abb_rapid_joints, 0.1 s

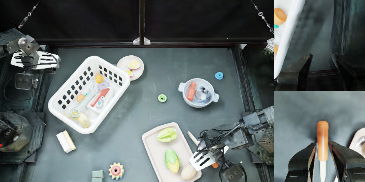R joints 12 4 43 7 55 -117, -72 -236 18, -4 -23 -97, -58 80 -17, 19. L joints 57 -22 41 3 68 149, 207 347 137, 6 1 -100, 6 100 1, 35. Camera -222 7 851, 44 1 -90, 1 -100 -1
T_ROB_R: MoveAbsJ [12.1,4.4,42.6,7.3,54.8,-116.5], vmax, fine, tool0;
T_ROB_R: g_MoveTo 19.1;
T_ROB_L: MoveAbsJ [57.1,-21.8,41.2,2.8,67.9,148.7], vmax, fine, tool0;
T_ROB_L: g_MoveTo 35.2;

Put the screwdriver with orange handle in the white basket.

T_ROB_R: g_MoveTo 7.1;
T_ROB_L: g_MoveTo 35.9;
